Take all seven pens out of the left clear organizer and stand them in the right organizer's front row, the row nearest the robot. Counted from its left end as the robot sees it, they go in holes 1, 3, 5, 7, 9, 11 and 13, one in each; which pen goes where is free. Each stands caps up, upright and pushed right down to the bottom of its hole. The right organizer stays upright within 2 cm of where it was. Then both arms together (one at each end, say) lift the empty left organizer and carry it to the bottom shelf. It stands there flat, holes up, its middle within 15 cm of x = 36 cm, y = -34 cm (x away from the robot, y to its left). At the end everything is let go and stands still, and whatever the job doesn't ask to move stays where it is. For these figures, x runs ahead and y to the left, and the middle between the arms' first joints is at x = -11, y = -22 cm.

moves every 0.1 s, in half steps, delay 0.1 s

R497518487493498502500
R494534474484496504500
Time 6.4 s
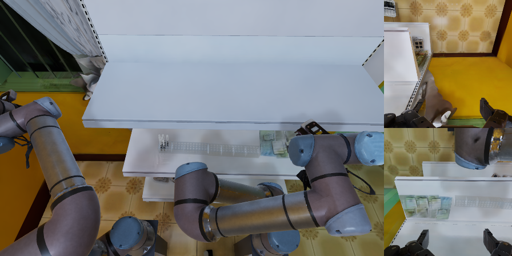C556 R600671344502588548400502502087 L340672382500588548400499503088

R488576450471488509492
R484610432458482512492
R475650436452476511488
R468678447450472510488
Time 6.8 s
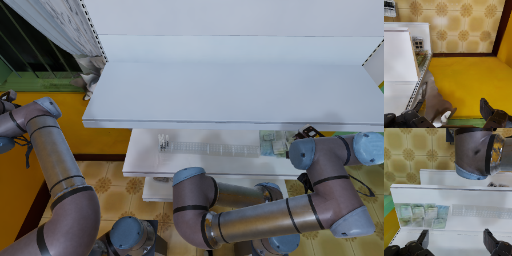C556 R598681338497593536400498497085 L340672382500588548400499503088

R452690484459470506486
R438694517470468503492
R415684551485470502489
R397672575498470501491
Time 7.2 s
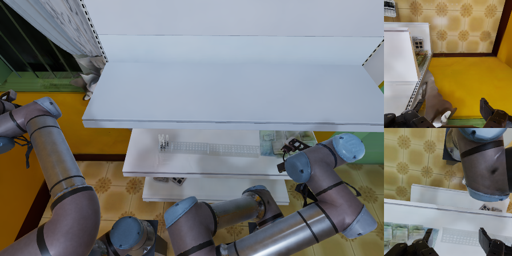C556 R591706337490598520402493483072 L340672382500588548400499503088

R370652589507472504489
R352636595513472507492
R332614594518472511489
R318598590519474513492
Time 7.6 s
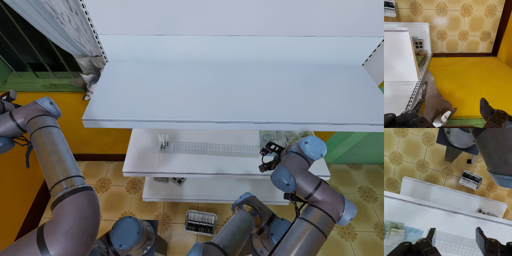C556 R578721347486597522404493473065 L340672382500588548400499503088

R306580583521474516490
R296566574522474518492
R287552566522472518489
R283540561522472518491
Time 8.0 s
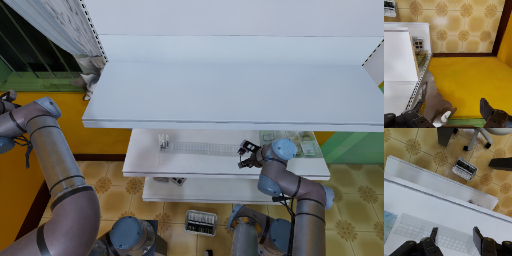C556 R555730358478593528408490462058 L340672382500588548400499503088

R280530556522472518489
R278522553524474518491
R278518555525474517489
R280516556525476517492
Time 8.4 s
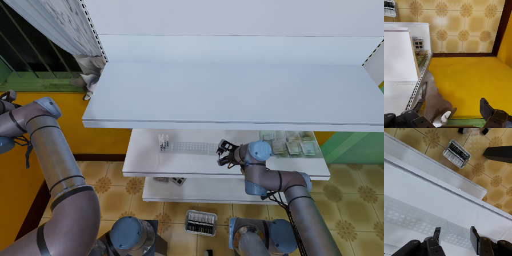C556 R526734366467588535415488449048 L340672382500588548400499503088

R281518560527478515489
R284520565528482513492
R285530569530484512490
R288538572530488512492
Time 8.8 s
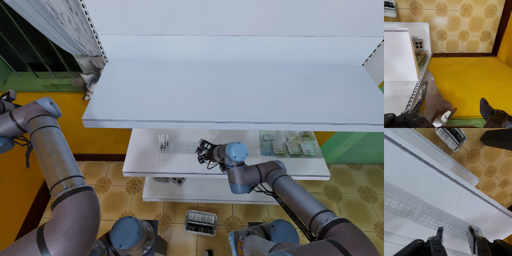C556 R503736373460582540419489442041 L340672382500588548400499503088

R292552573532490510489
R296562574534494511492
R317568565532498510489
R337570558531500510491
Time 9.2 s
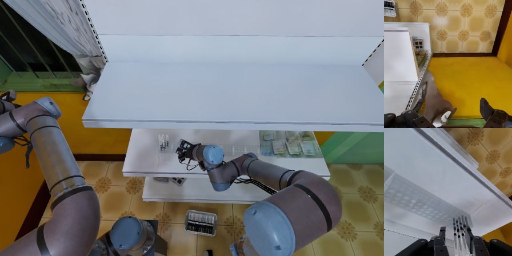C556 R479742382455574549422494438033 L340672382500588548400499503088

R376560541523500508489
R410548529517502506492
R444532519511500505493
R467518510505500503500
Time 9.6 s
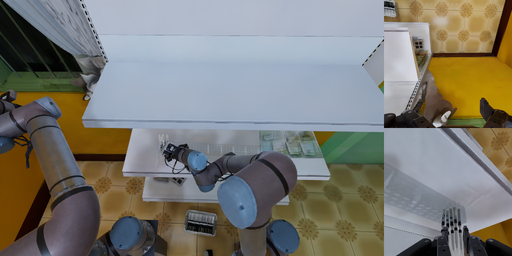C556 R465749387453568556422497438024 L340672382500588548400499503088

R482510506
R491504504
R495502503
hold
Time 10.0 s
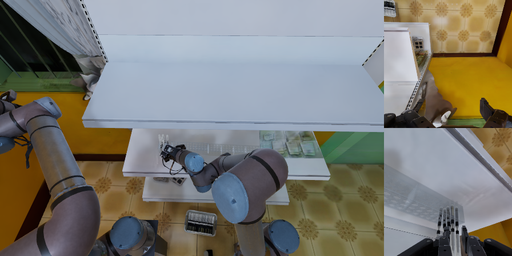C556 R463750388452567557422497437022 L340672382500588548400499503088

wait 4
R488506516505500503500
R475512533509500506500
R464518551512500509500
R455524563514502512500
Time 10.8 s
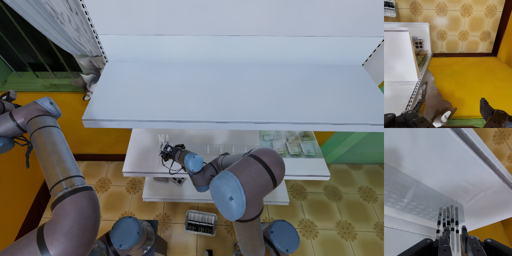C556 R460751390451565558422497437022 L340672382500588548400499503088

R456520561510502509500
R459516556507500506500
R471510540505500503491
R481504526501500502491
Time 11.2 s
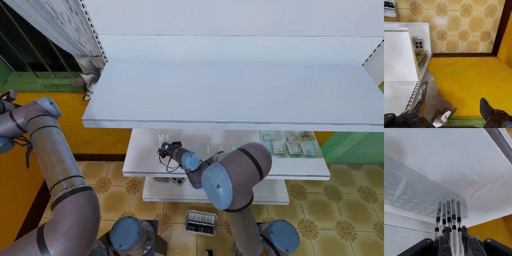C556 R455753397449561561422497438022 L340672382500588548400499503088

R490502514502500500478
R494500507500500500478
R500476502500500500481
R502452499500500500486
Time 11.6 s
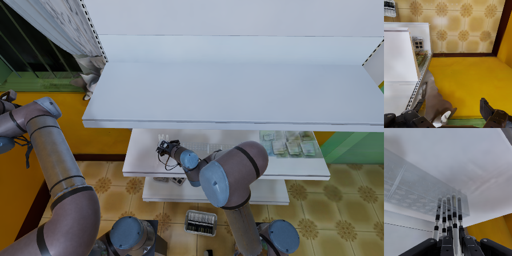C556 R454753399449560561422497437010 L340672382500588548400499503088

R507416498500500500490
R507384496500500500490
R520380495500500500490
R531384493
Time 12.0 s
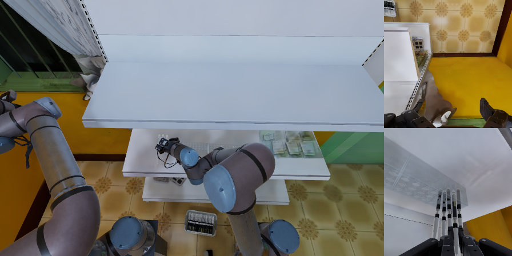C556 R454744399449560561422497437010 L340672382500588548400499503088

R572414493
R610446490
R651474489497496497490
R683496484495494495490
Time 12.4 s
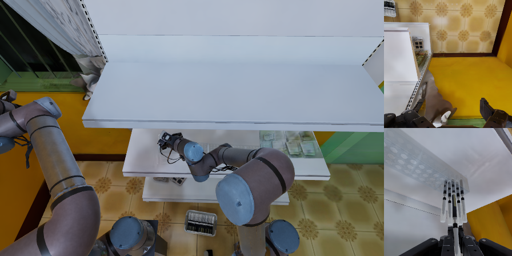C556 R463734398449560561422497437010 L340672382500588548400499503088

R703508481494490492490
R713516480494490492490
R720520477494488492490
R722522478494488492490
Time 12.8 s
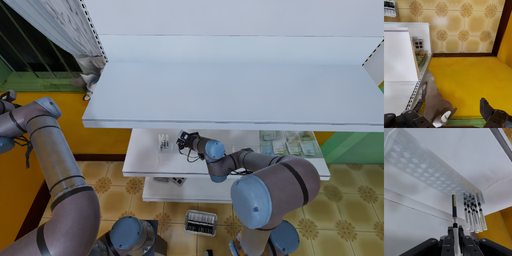C556 R491735397448564557425498434010 L340672382500588548400499503088

R712524479494488492490
R701524480493490494490
R663528490495492495490
R632530498497494497490
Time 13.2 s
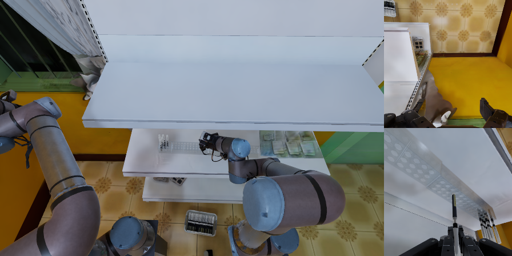C556 R515738395448567553428498431010 L340672382500588548400499503088

R586524501
R553516501
R529510501
R515504500
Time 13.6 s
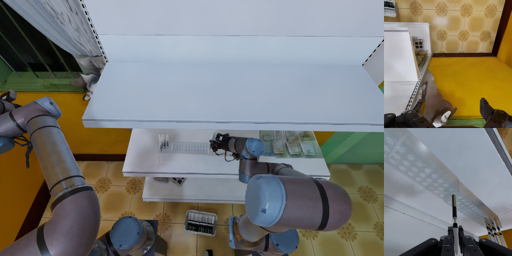C556 R523740396447567552429498430010 L340672382500588548400499503088

R507502498
R503502497
hold
hold
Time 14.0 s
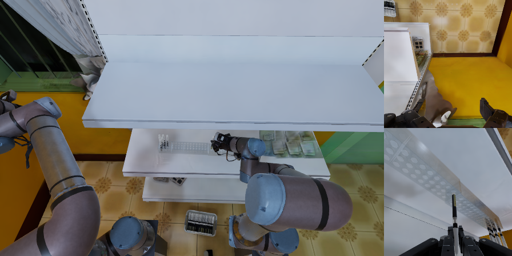C556 R524741395447567552429498430010 L340672382500588548400499503088

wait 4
R500502502
R501504504
R501506504
R501510504
R501514502
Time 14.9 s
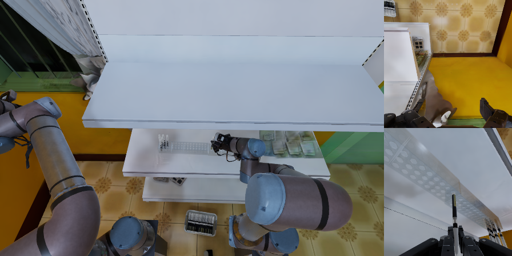C556 R524741395447567552429498430010 L340672382500588548400499503088

R501516502
R500530500
R500544500
R500558500
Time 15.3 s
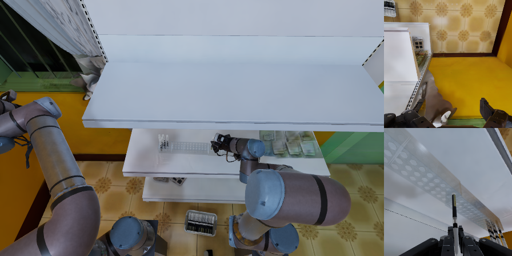C556 R524743396447567552429498430010 L340672382500588548400499503088

R500568500
R498566500
R498560500
R498544500500500500514
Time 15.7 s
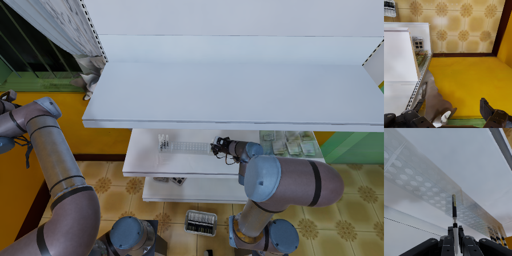C556 R524751396447567552429498430010 L340672382500588548400499503088

R500528500500500500512
R500516500500500500512
R500508500500500500512
R516502477500500500511
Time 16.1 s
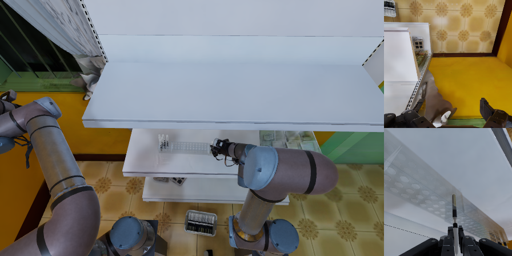C556 R524754396447567552429498430023 L340672382500588548400499503088

R530498456
R523494432
R511492414
R462492431500504500500
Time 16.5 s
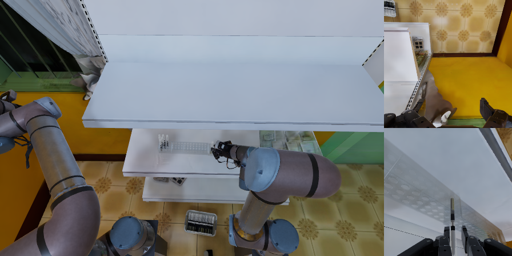C556 R526754390447567552429498430022 L340672382500588548400499503088

R415494454
R364496484500508500500
R323498505500508502500
R299498521501510502500
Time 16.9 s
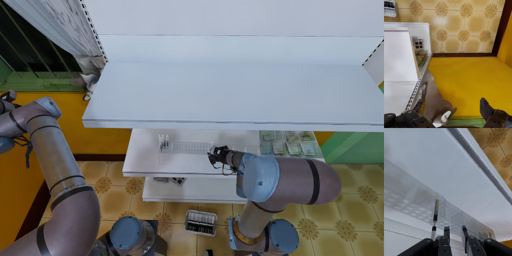C556 R515754385449568553427498431022 L340672382500588548400499503088

R281498527501510502500
R273498532501510502500
R270498531501512502500
R274498538501510502500
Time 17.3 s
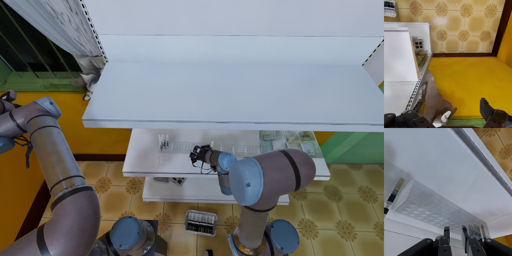C556 R490754389450567555425498434022 L340672382500588548400499503088

R281498542501510502500
R318500549500508502500
R357500553
R405500542
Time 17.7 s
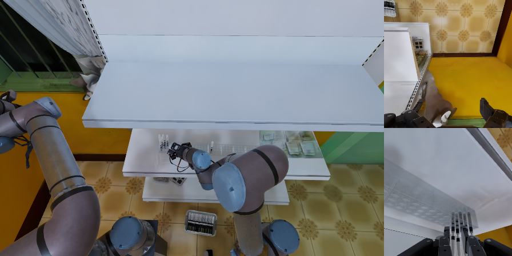C556 R466753394452567557422498437022 L340672382500588548400499503088

R443500529
R469500517
R485500509
R493500504
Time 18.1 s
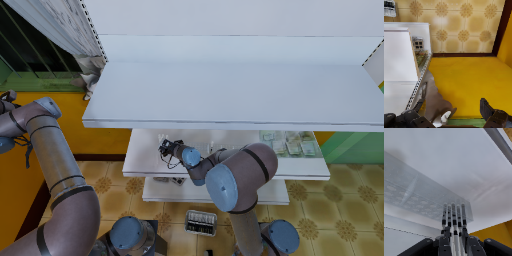C556 R459753397452567557422497438022 L340672382500588548400499503088

hold
hold
hold
hold
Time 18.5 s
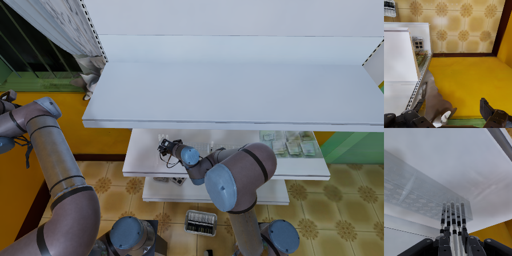C556 R458754398453567557422498438022 L340672382500588548400499503088

hold
R491500512505500497500
R480500524507500496500
R471500534508500494500
R465500539507500496500
R472500530503500497491
R480500522502500499491
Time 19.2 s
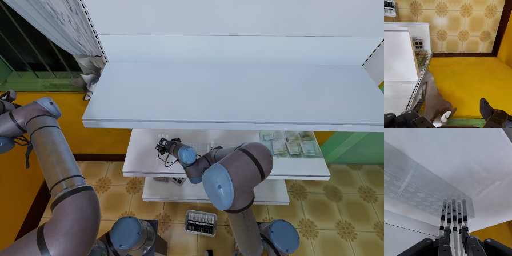C556 R455754402454566559422501438022 L340672382500588548400499503088

R488500514500500500478
R494500507500500500478
R497476503500500500481
R498452501500500500487
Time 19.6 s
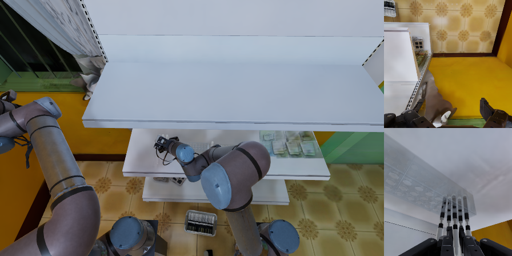C556 R454753403454566559422501438010 L340672382500588548400499503088

R498416500500500500490
R498386500502500500490
R507378498502500500490
R516380496
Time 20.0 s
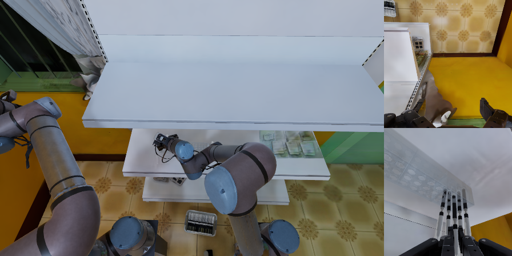C556 R453744403454566559422501438010 L340672382500588548400499503088

R553408493
R589436489500498500490
R633468478500492500490
R665488467498486501490
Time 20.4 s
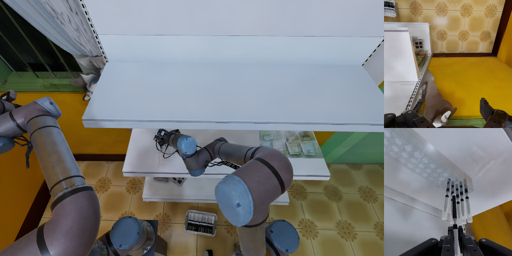C556 R460734402454566559422501438010 L340672382500588548400499503088

R688502457498482501490
R698508451498478501490
R705512447498476501490
R706514443498476501490
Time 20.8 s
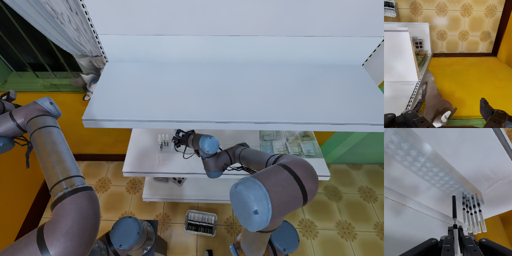C556 R486734397449567553428500431010 L340672382500588548400499503088

R706516443498476501490
R707516441498476501490
R702516444499476504490
R697516448499476504490
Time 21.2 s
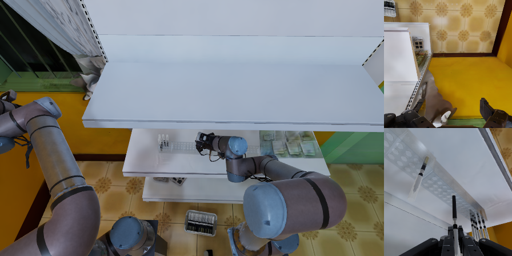C556 R509736391444568548435499424010 L340672382500588548400499503088

R667516476499480504490
R640518502499484504490
R600518529501490502490
R571520547
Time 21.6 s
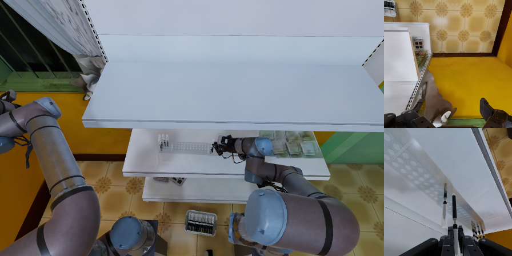C556 R528739389440568542441498419010 L340672382500588548400499503088

R543514544
R525510533
R514506520
R506502510
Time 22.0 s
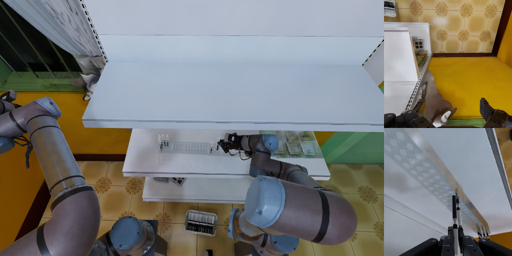C556 R533741394439567542442498419010 L340672382500588548400499503088

R503500505
hold
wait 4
R500504500
R500508500
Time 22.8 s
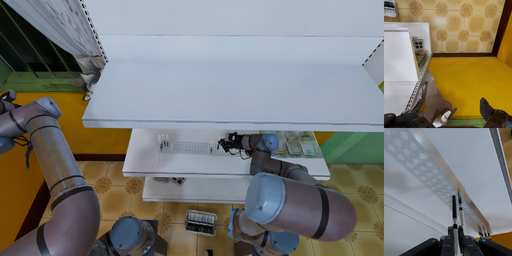C556 R534741395439567542442498419010 L340672382500588548400499503088

R500516500
R500522500
R499536498
R499548498
